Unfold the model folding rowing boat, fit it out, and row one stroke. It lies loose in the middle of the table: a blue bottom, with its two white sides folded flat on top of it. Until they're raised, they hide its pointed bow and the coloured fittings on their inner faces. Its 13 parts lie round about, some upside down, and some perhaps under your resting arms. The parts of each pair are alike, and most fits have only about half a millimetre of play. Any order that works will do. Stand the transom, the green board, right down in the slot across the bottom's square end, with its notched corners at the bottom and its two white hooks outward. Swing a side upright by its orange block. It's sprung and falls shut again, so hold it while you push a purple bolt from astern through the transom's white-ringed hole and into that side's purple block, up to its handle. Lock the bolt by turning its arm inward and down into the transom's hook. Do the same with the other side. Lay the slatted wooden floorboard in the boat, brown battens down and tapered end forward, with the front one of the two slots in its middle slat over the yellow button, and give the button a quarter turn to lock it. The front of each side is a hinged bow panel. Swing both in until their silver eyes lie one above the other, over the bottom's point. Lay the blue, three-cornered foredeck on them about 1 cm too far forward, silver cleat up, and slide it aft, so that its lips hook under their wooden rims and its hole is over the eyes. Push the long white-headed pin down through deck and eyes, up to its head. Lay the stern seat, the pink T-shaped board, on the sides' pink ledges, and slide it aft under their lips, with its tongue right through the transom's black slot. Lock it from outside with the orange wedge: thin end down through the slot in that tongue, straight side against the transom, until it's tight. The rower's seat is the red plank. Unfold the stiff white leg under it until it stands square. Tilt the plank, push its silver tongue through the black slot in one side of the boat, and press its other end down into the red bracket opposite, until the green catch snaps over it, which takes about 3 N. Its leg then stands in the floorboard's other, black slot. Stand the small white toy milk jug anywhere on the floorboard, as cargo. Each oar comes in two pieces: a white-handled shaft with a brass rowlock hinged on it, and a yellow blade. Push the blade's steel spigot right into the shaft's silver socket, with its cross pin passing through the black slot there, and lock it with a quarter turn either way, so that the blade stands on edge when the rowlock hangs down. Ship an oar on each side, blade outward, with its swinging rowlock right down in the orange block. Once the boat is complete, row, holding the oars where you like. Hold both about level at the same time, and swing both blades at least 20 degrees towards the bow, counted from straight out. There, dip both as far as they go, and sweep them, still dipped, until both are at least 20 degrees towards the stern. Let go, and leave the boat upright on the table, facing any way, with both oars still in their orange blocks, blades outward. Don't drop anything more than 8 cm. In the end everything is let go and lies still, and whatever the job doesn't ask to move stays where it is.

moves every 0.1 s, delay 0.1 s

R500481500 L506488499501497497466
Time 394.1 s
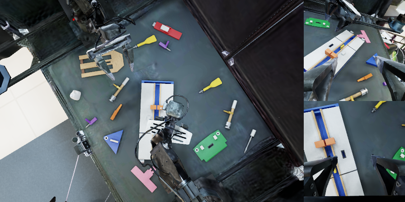C585 R520684247526590533406516532065 L477661285541531414419469450064

R501462499 L513475499501495493466
R499445501 L521454496502493489478
R498439502 L527439495502491488495
R498452502502500502500 L525439495503492491500
R499466502 L521448497503493494500
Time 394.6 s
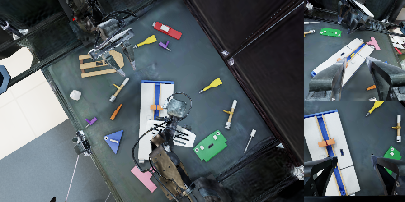C585 R520668246528591531407518532065 L486647285555530422422484439031

R498479503 L513464497501497499500
R498480502503499502500 L513465497500497501500
R499484502503499501500 L510472497499497501500
R499486503503499501500 L515466499500497500500
R499489503 L518461498502497499500
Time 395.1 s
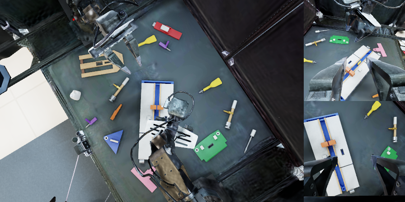C585 R520665246528591531407518532065 L490636284558534426424488436031

R498490503 L521454499503497500500
R498490503 L516464499
R498490503 L517464500501499500500
R499492502 L520461500502500499500
R500495501 L523457500502500499500
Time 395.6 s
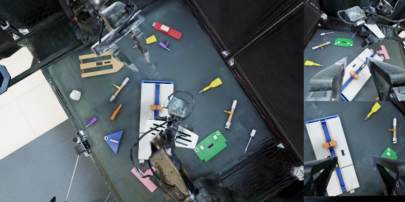C585 R520663247527591533407517532065 L497623283558539429425491434031

R500497500 L530468502
L537479503499501499500
L536487504
L537494503498499500500
L536498501
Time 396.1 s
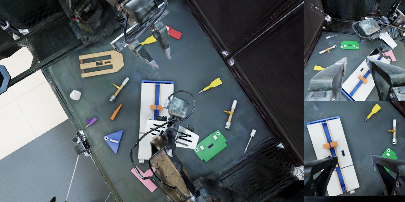C585 R520662247527590533407516532065 L512619284557543430424493435031

L539501501
L527496502497499498500
L528497502497499498500
L531500498498500497500
L538505499498499497500
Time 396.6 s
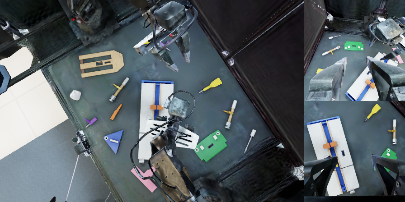C585 R520662247527590533407516532065 L525626283555544429424493436031

L527498500497498498500
L525498498497499498500
L528502495498500497500
L534507494499499497500
L525500498498498497500
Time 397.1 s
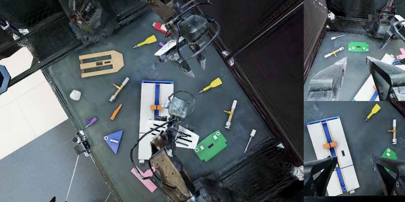C585 R520662247527590533407516532065 L537635280555545429424493436031

L523500495498499497500
L525504492498500496500
L530510490498500497500
L523501495498499497500
L521502493498499497500
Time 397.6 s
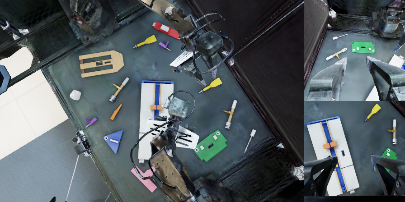C585 R520662247527590533407516532065 L547645276554546429423493437031

L523504490499499496500
L526511487499499497500
L518501490498500497500
L515502487498500497500
L516505484499500496500
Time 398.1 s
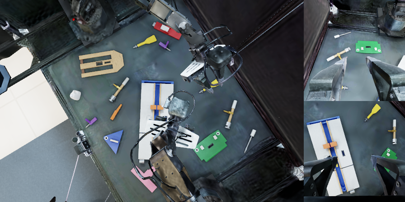C585 R520662247527590533407516532065 L555654272554547430423493436031

L518511480499500496500
L511502483498501496500
L510501482498501496500
L512503479498501496500
L514510476499501497500
